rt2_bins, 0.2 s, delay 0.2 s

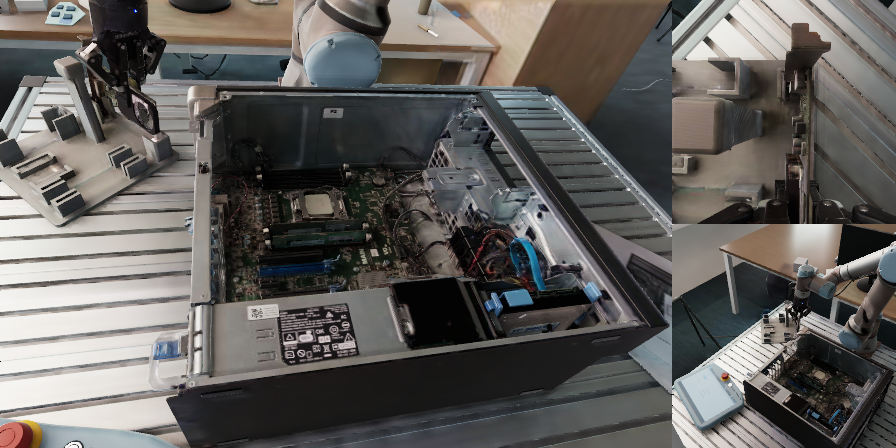R 134 -334 95, 2 -10 -99, -68 72 -9, 16. Camera 766 -171 493, -63 22 -75, 19 97 13

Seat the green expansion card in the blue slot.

0 126 126 171 128 128 128 255
